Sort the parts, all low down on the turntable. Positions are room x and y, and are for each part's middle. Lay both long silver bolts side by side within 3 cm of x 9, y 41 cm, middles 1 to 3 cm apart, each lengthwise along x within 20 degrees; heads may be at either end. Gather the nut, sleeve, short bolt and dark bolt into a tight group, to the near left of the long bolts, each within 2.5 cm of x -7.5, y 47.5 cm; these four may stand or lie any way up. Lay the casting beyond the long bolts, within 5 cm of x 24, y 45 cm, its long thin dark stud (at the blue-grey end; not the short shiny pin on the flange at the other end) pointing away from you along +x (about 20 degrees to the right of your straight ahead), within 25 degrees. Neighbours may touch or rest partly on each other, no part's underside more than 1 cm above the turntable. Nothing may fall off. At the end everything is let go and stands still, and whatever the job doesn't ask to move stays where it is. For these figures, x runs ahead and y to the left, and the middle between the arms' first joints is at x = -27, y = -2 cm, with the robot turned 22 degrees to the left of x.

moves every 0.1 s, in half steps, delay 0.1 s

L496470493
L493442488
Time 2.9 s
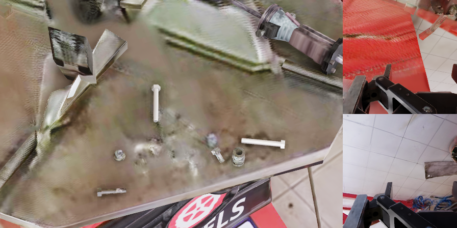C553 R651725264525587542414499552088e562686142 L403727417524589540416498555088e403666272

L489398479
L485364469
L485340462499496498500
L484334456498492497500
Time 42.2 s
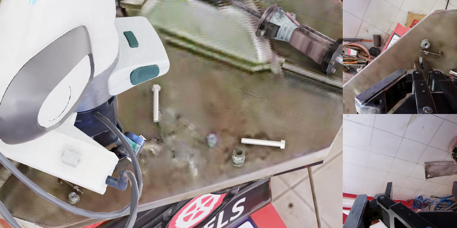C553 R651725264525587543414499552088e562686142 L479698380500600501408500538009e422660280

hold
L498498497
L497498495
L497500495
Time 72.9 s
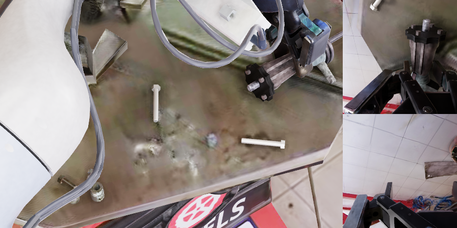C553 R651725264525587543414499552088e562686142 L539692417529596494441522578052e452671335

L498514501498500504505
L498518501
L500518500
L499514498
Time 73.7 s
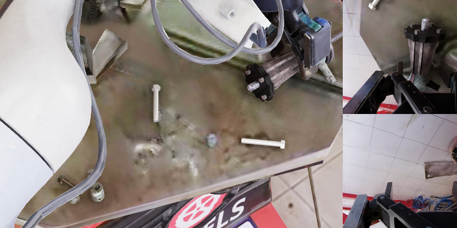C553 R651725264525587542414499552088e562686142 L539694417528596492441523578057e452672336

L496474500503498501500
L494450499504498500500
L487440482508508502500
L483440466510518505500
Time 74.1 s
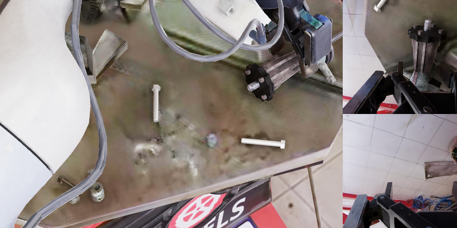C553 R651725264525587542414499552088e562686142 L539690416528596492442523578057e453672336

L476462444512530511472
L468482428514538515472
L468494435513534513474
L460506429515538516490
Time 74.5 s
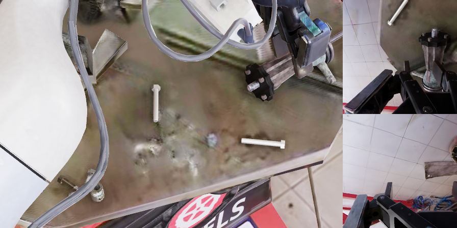C553 R651725264525587542414499552088e562686142 L537683407524597493455518587029e453670332

L456514426516538518500
L457518440513532518500
L458524444513532518500
L459528455512534516500
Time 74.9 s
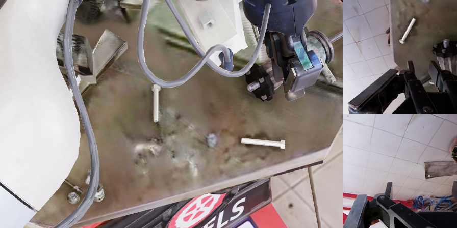C553 R651725264525587542414499552088e562686142 L534683398517598494470511595029e450666324

L463532460512532516500
L468528473510522512500
L471528480510524512500
L475528487510526512500
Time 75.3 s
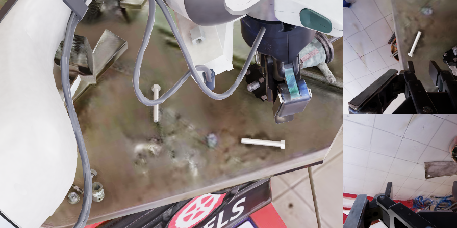C553 R651725264525587542414499552088e562686142 L532685393511599495483507598029e449663320

L476530489510528512500
L479528490509524511500
L479528490510528512500
L480526491511534514500
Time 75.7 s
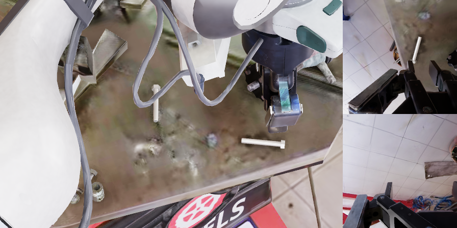C553 R651725264525587542414499552088e562686142 L531688392507600496496505600029e448663318

L483526492511534514500
L486520492509524511500
L484516494507514507500
L483510496506508506500
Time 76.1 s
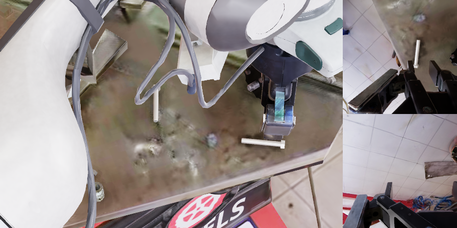C553 R651725264525587542414499552088e562686142 L531690391503600497509502600029e449663318

L482508497506506506500
L482508497506504506500
L483508496506504506500
L485508495505502504500
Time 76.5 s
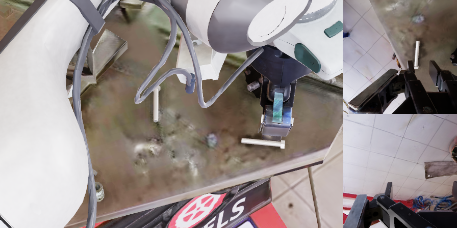C553 R651725264525587542414499552088e562686142 L530690391502600499511501599029e448663317

L491508496
L494508502
L498506504
L499504506
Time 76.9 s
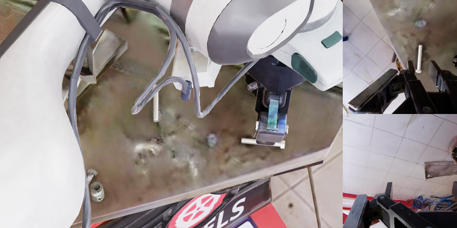C553 R651725264525587542414499552088e562686142 L528691390500600500511500599029e448662315

L502502503
L504500502
L504498500
L504498500
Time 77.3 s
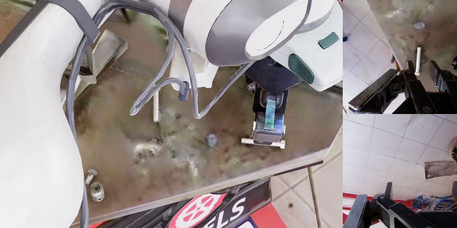C553 R651725264525587542414499552088e562686142 L528691391500600501511499599029e447662314

L504498500
L503498501
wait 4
L503508501500502500500
L503518501500504500500
L501524502498506501500
L500530500498506501500
L499530498
L498526497
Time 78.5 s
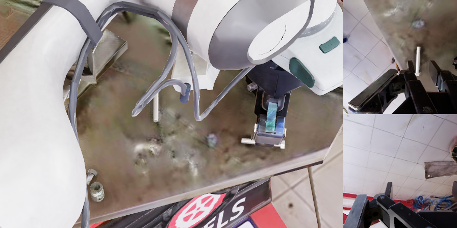C553 R651725264525587542414499552088e562686142 L529694391500600500514500599029e447662314

L495522496
L494520494
L493518493
L492516491
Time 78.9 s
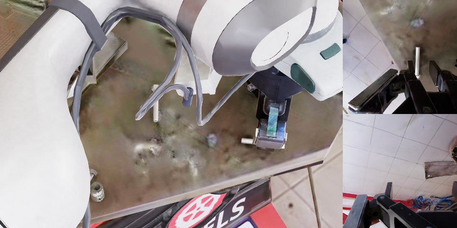C553 R651725264525587542414499552088e562686142 L530696392500600500514500599029e447662314

L490510492
L490506492
L490504492
L492504491
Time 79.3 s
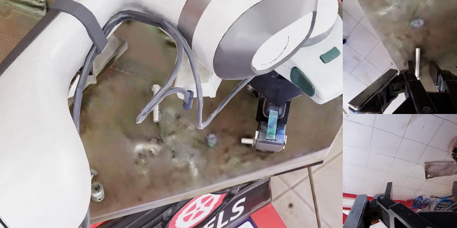C553 R651725264525587542414499552088e562686142 L529697392499600500514500599029e447661314

L492504491
L494504490
L495502492
L498500494
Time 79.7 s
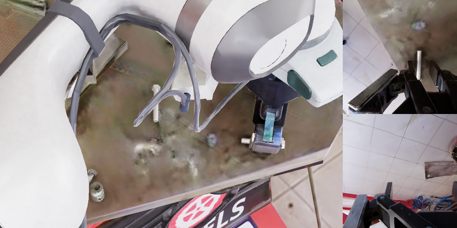C553 R651725264525587542414499552088e562686142 L528698391499600501514499599029e446661312

hold
hold
L504502500
L504502502
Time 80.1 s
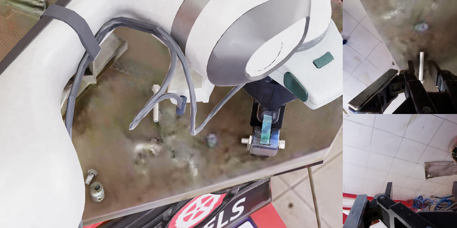C553 R651725264525587542414499552088e562686142 L528698391500600500514500599029e446661311

hold
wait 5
L503500501499502498471
L503500501499502498471
L503500501500500500473
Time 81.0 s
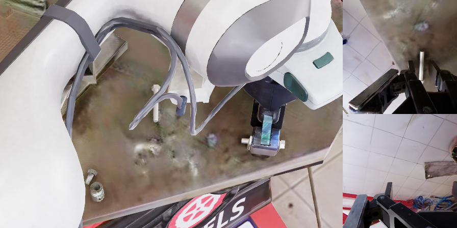C553 R651725264525587542414499552088e562686142 L528698391500600500515500599012e446661311

L501500502500500500489
L503500501500500500492
L503500501500500500492
L503500501500500500492
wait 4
L500484500500496500492
L496470498500490500492
L489466490500474500492
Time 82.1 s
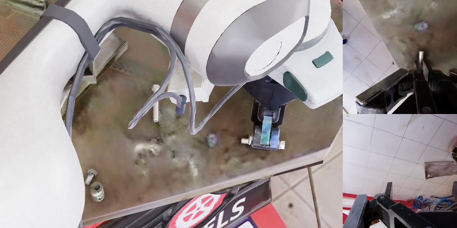C553 R651725264525587542414499552088e562686142 L528698391501600500514500599008e446661311

L480466484498460501492
L476474480497450502492
L471482476497446502492
L468488473498444501492
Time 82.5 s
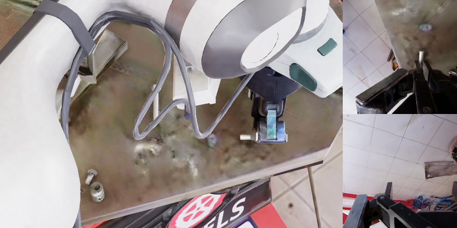C553 R651725264525587542414499552088e562686142 L527694391501600500497500600008e446661311

L466490469499444503492
L465496468499444503492
L464500466499444503492
L465506468499444503492
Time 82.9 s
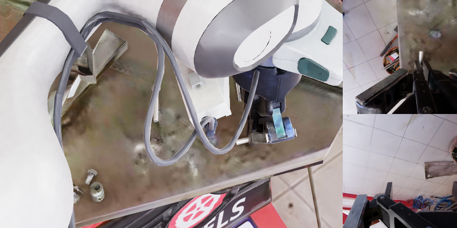C553 R651725264525587542414499552088e562686142 L526693389502600500471501596008e445660310

L468510473499442503492
L472514478501452502492
L478518483501462502492
L481518486501476502492
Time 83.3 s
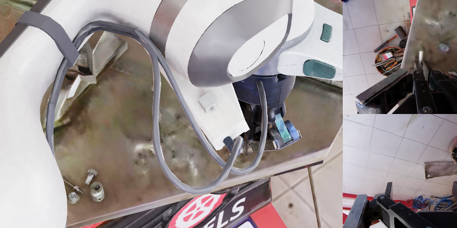C553 R651725264525587542414499552088e562686142 L524695387501600499448501585008e444660307

L483516487503484501492
L484512486503490501492
L483510487503492501492
L481504486503492501492
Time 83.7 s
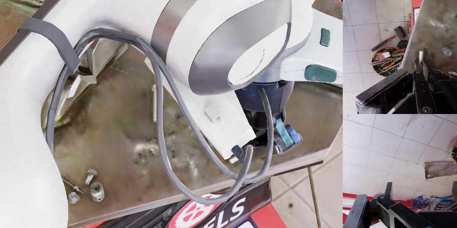C553 R651725264525587542414499552088e562686142 L524697387500600499443501582008e443659306

L483502487503494501492
L484498486503494501492
L484498486502494499492
L484498486502494499492
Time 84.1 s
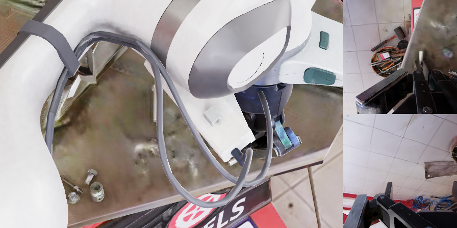C553 R651725264525587542414499552088e562686142 L523698387500600499443501582008e443659305

L485498488503494501492
L485498488503494501492
L489498490
L494500494
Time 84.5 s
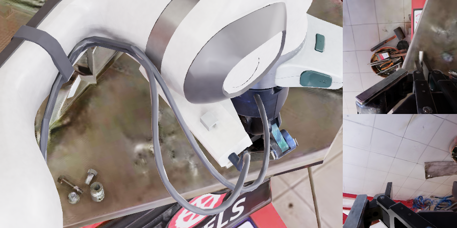C553 R651725264525587542414499552088e562686142 L522697386500600500441500581008e442659303

hold
L502502503
L503502505
L505500504
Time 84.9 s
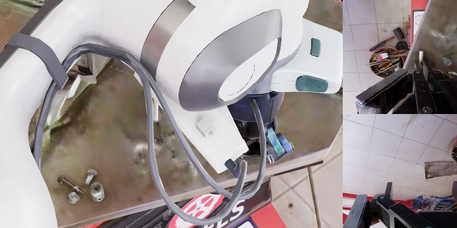C553 R651725264525587542414499552088e562686142 L521697385500600501440499580008e442659301

L505500504
L505500504
L505500504
L505500504
L505500504
L505500504
L504500502500502500518
L504498502500502500518
L504498502500502500518
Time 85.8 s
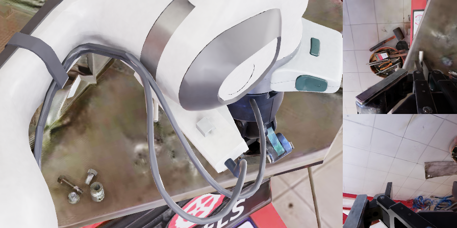C553 R651725264525587542414499552088e562686142 L521698385500600500440500580013e442659302

L503498501500502500507
L503498501
L503498501
hold
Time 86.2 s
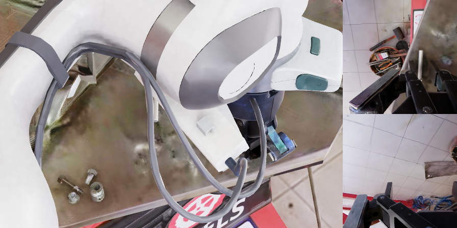C553 R651725264525587542414499552088e562686142 L521698385500600500440500580026e442659302

hold
hold
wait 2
L496478498498498501500
L493456497
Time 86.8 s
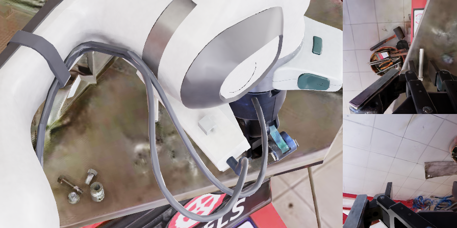C553 R651725264525587542414499552088e562686142 L522697385501600500441500581026e442659303

L479448508498480501500
L466448521500466500500
L447464540499452503507
L434478553499446503507
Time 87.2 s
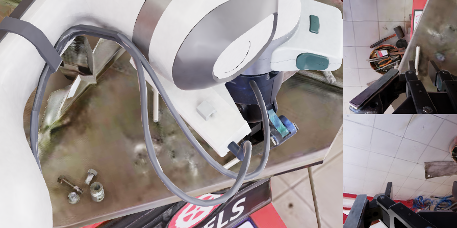C553 R651725264525587542414499552088e562686142 L520691386502600500435501576026e442659304

L425490561499444503507
L422496564500444504500
L425500557500444504500
L429502552500442504500
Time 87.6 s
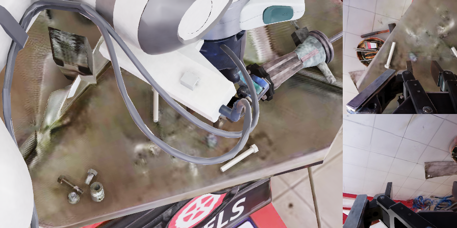C553 R651725264525587542414499552088e562686142 L509689396503600500416502554033e441659307

L436504545502442506500
L440504540502442506500
L449508535502442506500
L452510533502444506500
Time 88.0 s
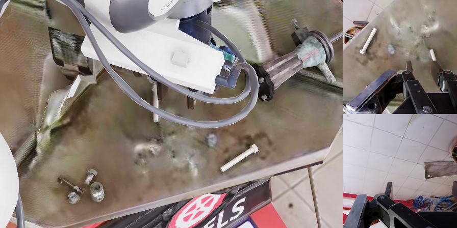C553 R651725264525587542414499552088e562686142 L502690402503600499404503529033e440659308

L459516526502446506500
L466522521502446506500
L474528514504460507500
L478530509504476507500
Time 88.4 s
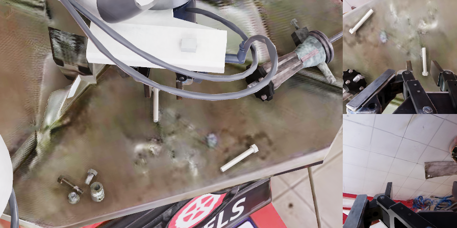C553 R651725264525587542414499552088e562686142 L499691404503600498400503508033e440659309

L480528506504486507500
L479528504506490506500
L478526502506492506500
L477524501506492506500
